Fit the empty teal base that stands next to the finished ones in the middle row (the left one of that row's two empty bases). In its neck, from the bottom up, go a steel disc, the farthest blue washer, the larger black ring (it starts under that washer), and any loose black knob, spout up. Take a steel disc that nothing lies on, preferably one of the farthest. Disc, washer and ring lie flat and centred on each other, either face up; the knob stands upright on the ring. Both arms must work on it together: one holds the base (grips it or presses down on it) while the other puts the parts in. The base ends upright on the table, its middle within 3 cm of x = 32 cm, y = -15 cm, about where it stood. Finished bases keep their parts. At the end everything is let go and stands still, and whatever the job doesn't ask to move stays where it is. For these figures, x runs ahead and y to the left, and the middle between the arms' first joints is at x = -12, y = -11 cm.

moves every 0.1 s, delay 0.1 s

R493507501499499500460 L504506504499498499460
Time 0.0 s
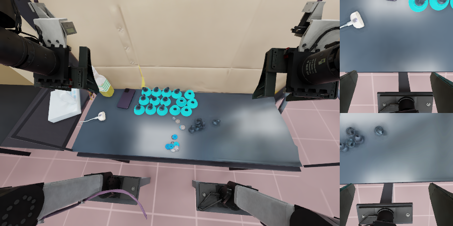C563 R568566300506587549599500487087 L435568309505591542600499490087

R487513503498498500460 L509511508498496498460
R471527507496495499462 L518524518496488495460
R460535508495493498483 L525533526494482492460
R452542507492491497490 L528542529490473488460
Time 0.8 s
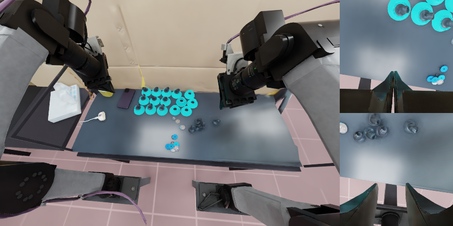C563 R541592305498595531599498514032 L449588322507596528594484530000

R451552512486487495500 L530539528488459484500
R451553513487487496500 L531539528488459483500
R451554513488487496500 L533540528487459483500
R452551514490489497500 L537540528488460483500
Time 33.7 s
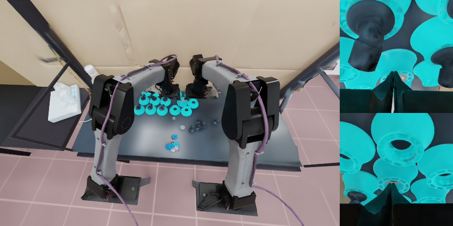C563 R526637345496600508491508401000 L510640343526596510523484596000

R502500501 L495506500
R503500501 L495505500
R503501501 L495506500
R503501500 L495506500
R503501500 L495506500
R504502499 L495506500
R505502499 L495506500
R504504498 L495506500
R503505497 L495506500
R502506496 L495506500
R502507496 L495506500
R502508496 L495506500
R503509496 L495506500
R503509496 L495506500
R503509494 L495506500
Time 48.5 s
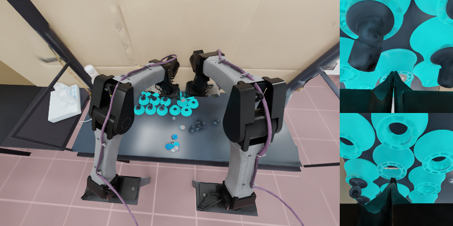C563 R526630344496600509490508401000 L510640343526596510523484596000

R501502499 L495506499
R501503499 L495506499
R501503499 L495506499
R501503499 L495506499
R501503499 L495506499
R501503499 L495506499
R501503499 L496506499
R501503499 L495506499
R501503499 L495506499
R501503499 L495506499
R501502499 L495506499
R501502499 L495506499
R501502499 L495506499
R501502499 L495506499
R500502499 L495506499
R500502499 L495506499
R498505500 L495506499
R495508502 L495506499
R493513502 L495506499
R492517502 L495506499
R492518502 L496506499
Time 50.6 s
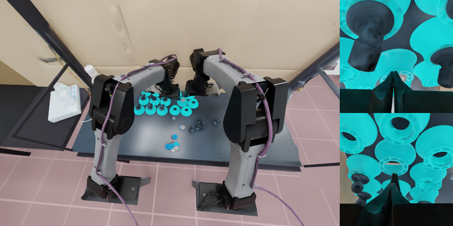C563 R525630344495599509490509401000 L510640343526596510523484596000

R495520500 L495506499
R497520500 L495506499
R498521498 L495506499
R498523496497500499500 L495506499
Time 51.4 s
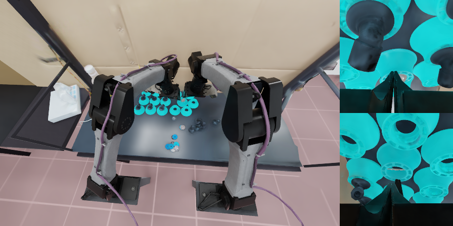C563 R525633345495599511490510401000 L510640343526596510523484596000

R498518496497500499500 L495506499
R498516496497500499500 L495506499
R498515496497500499500 L495506499
R498515496497500499500 L495506499
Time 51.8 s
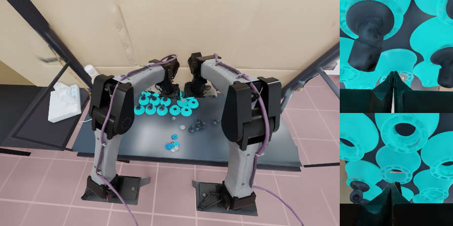C563 R525634345495599511490510401000 L510640343526596510523484596000

R498515496497500499500 L495506499
R498513496 L495506499
R499508498 L496506499
R500503500 L496506499
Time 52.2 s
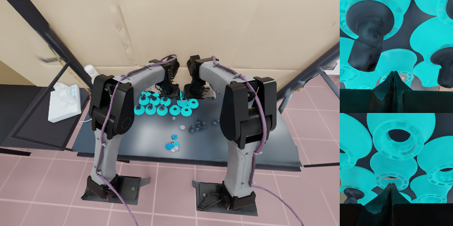C563 R524638344496600508490507401000 L510640343526596510523484596000

L495506499
L495506499
L495506499
L495506499
L495506499
R501501500 L495506499
R502501501 L495506499
R504501501 L495506499
R505501501 L495506499
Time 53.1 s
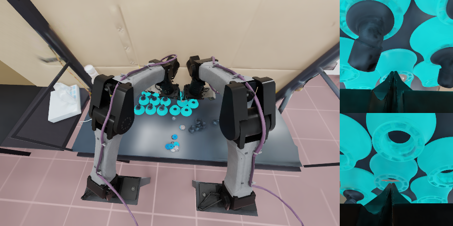C563 R524638344496600508490508401000 L510640343526596510523484596000

R506501501500501500500 L495506499
R507500502 L495506499
R508500501 L495506499
R507500501500501500500 L495506499
R509500501 L495506499
R508500502 L495506499
R508499502 L495506499
R508499502 L495506499
R508499502 L495506499
R507499502 L495506499
R507499502 L495506499
R507499502 L495506499
R507499502 L495506499
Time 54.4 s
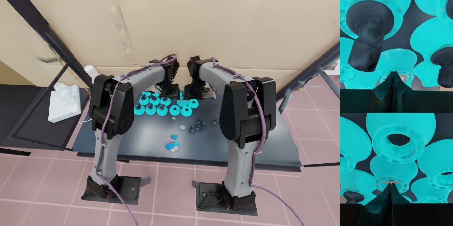C563 R524638344495600508490507401000 L510640343526596510523484596000

R506500501 L495506499
R505500501 L495506499
R505500501 L495506499
R505500501 L495506499
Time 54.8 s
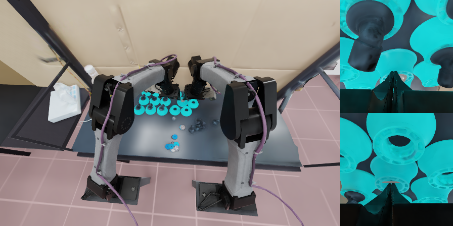C563 R525638345494600508490507401000 L510640343526596510523484596000

R505500501 L495506499
R504500501 L495506499
R504500501 L495506499
R504500501 L495506499
R504500501 L495506499
R504500501 L495506499
R504500501 L495506499
R503500501 L495506499
R499500500 L495506500499500503500
R496500499500499498500 L495506500
R494500498 L495506500
R492500497 L495506500500500503500
R492496498 L495506500500500503500
R493492498 L494506499499500503500
R492489499 L494506498499500503500
R492486500 L494506499499500503500
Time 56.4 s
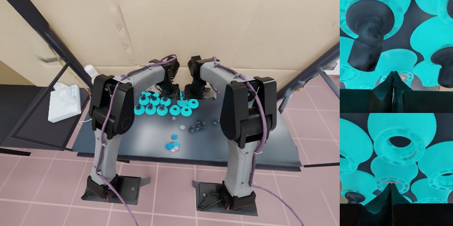C563 R525638344496600508490507401000 L510640343527596510523484596000

R491486500 L494506499499500503500
R489488501 L494506499499500504500
R487488501502498503500 L494506499499500503500
R486488501502498504500 L494506499499500503500
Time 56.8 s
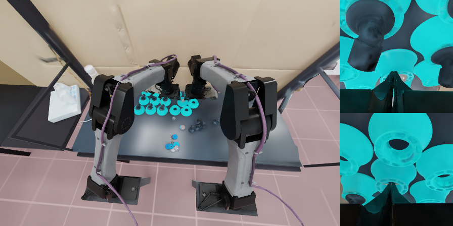C563 R527638344499600507490507401000 L510640343527596510523484596000

R485488501502498504500 L494506499499500503500
R485488500501498504500 L494506499499500503500
R486488501501498504500 L494506499499500503500
R486489502502499504500 L494506499499500503500
R488491503502499504500 L494506499499500503500
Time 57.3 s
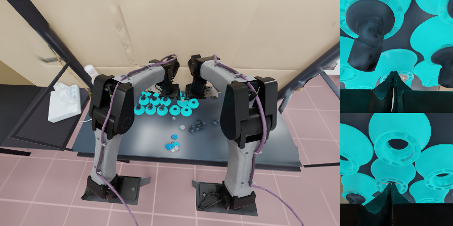C563 R527636344499600507490507401000 L510640343527596510523484596000

R489493500501499504500 L494506499499500503500
R489493500501499504500 L494506499499500503500
R492494500501499503500 L494506499499500503500
R495495500 L494506499499500503500
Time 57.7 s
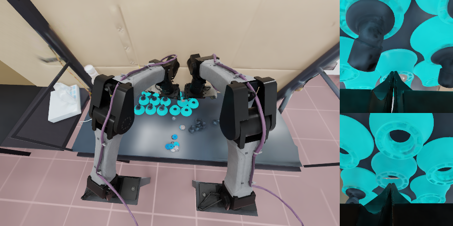C563 R525636344497600507491507401000 L510640343527596510523484596000

R498495501 L494506499499500503500
R499496501 L494506499499500503500
R500497501 L494506499499500503500
L494506499499500503500
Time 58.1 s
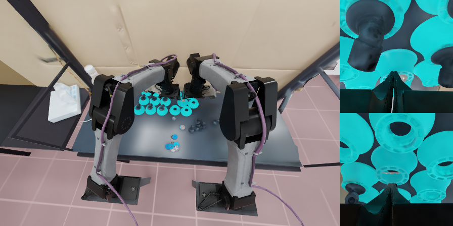C563 R524635344496600508491508401000 L510640343527596510523484596000

L494506499499500503500
L494506499499500503500
L494506499499500503500
R501503500 L494506499499500503500
R501506500 L494506499499500503500
R501506499 L494506499499500503500
R501508499 L494506499499500503500
R501510498 L494506499499500503500
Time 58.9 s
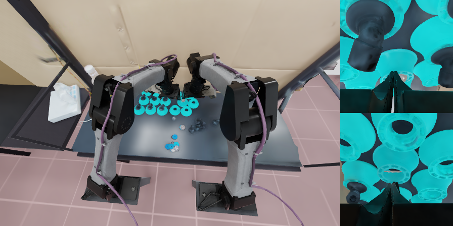C563 R524635345496600509491509401000 L510640343527596510523484596000

R501512497 L494506499499500503500
R502513495 L494506499499500503500
R502514494497500499500 L494506499499500503500
R502514492496500499500 L494506499499500503500
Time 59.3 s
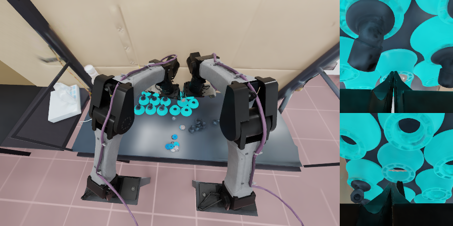C563 R524634346495599511491510401000 L510640343527596510523484596000

R502514492496500499500 L494506499499500503500
R502514492496500499500 L494506499499500503500
R502514492496500499500 L494506499499500503500
R502514493497500499500 L494506499499500503500
R502511495 L494506499499500503500
R501508497 L494506499499500503500
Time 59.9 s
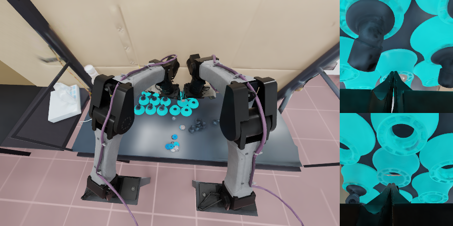C563 R524637344496600509491508401000 L510640343527596510523484596000

R501504499 L494506499499500503500
R500503500 L494506499499500503500
R500503500 L494506499499500503500
R501503500 L494506499499500503500
R501503500 L494506499499500503500
R501503499 L494506499499500503500
R501503499 L494506499499500503500
R501503499 L494506499499500503500
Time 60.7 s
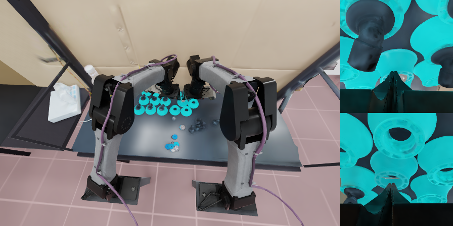C563 R524637344496600509491508401000 L510640343527596510523484596000

R500502500 L494506499499500503500
R500502500 L494506499499500503500
R500502500 L494506499499500503500
R500502500 L494506499499500503500
R500502500 L494506499499500503500
R500502500 L494506499499500503500
L494506499499500503500
L494506499499500503500
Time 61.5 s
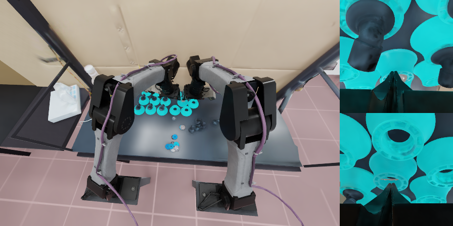C563 R524638344496600508491508401000 L510640343527596510523484596000

L494506499499500503500
L494506499499500503500
L494506499499500503500
R502500501 L494506499499500503500
R503500502500501500500 L494506499499500503500
R505500502 L494506499499500503500
R506499503 L494506499499500503500
R507498503500502500500 L494506499499500503500
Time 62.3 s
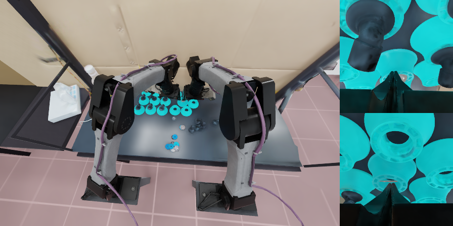C563 R524638344496600508491507401000 L510640343527596510523484596000

R507498503 L494506499499500503500
R508498503 L494506499499500503500
R509498504501502500500 L494506499499500503500
R509498504 L494506499499500503500
R510498504 L494506499499500503500
R509498503 L494506499499500503500
R509498503 L494506499499500503500
R509498503 L494506499499500503500
R508498503 L494506499499500503500
R508498503 L494506499499500503500
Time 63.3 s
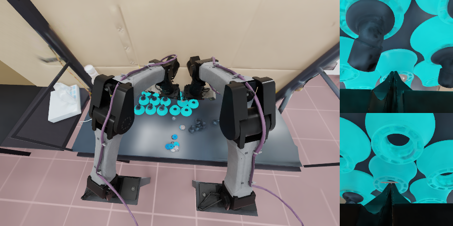C563 R525638344495600508490507401000 L510640343527596510523484596000

R508498503 L494506499499500503500
R507498502 L494506499499500503500
R506498502 L494506499499500503500
R506499502 L494506499499500503500
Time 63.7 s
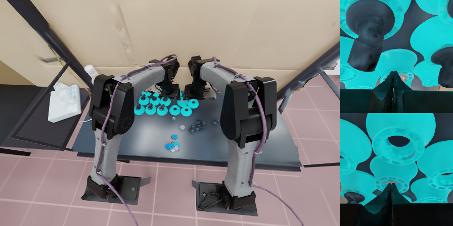C563 R525638345494600508490507401000 L511640342527596510523484596000

R506499502 L494506499499500503500
R505499502 L494506499499500503500
R505499502 L494506499499500504500
R505499502 L494506499499500504500
R500499500 L494506499500500503500
R496499499500499498500 L494506500500500503500
R496499499 L493506499499500504500
R494499498 L493506499499500504500
R492499498 L494506499499500504500
R492495498 L494506500500500503500
R492492498 L494505500500500503500
R492489500 L493506499499500504500
R492487500 L493506499499499504500
R490488500 L494506499499500504500
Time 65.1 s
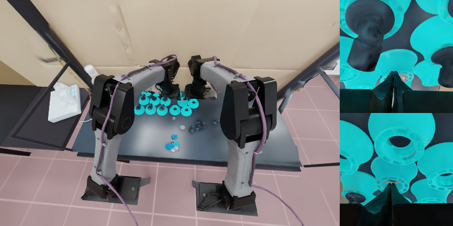C563 R526637344498600507490507401000 L511640342527596510523484596000

R488490500501498502500 L494506499499500504500
R485490500501498504500 L494506500500500503500
R484490500501498505500 L494505500500500503500
R483490500501498505500 L493506499499500504500
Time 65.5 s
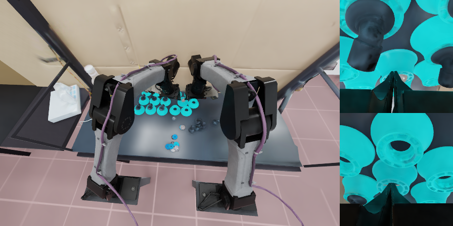C563 R527637344500600507490507401000 L511640342527596510523484596000

R483490499501498505500 L493506499499500504500
R484490500501498505500 L494506499499500504500
R486491500501498505500 L494506500500500503500
R488492500501499505500 L494506500500500503500
R489494499500499504500 L493506499499500504500
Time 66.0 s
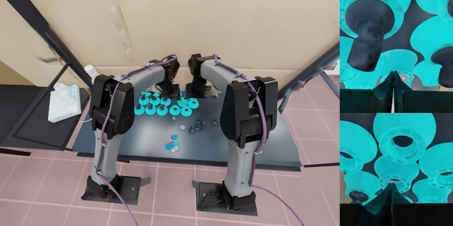C563 R526636345498600508490508401000 L511640342527596510523484596000

R492495499 L493506499499500504500
R495496500 L494506499499500504500
R498497500 L494506500500500503500
R500498500 L494505500500500503500
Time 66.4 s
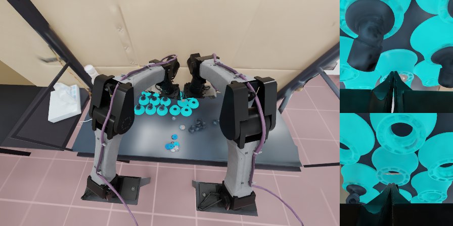C563 R524636345495600508491507401000 L511640342527596510523484596000

L493506499499500504500
L494506499499500504500
L494506499499500504500
L494506500500500503500
L494506500500500503500
R500502500 L493506499499500504500
R500505500 L493506499499500504500
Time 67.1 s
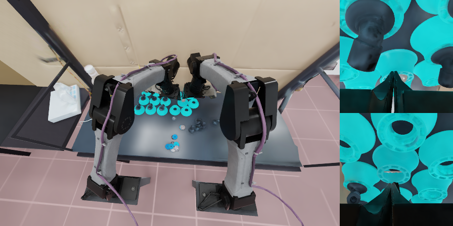C563 R524635345495600508490508401000 L511640342527596510523484596000

R501507499 L494506499499500504500
R501509498 L494506500500500503500
R501510498 L494505500500500503500
R501511498 L493506499499500504500
R502511497 L493506499499500504500
R502512496 L494506499499500504500
R502512496 L494506500500500503500
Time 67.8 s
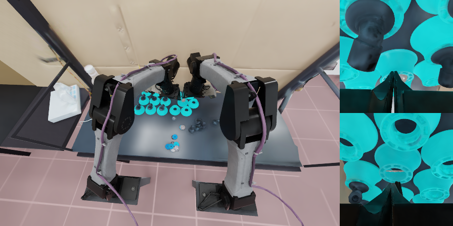C563 R524635346495599509490509401000 L511640342527596510523484596000

R502512495 L494505500500500503500
R502512495 L493506499499500504500
R502512495 L493506499499500504500
R502511495 L494506499499500504500
R502509496 L494506500500500503500
R501507497 L494505500500500503500
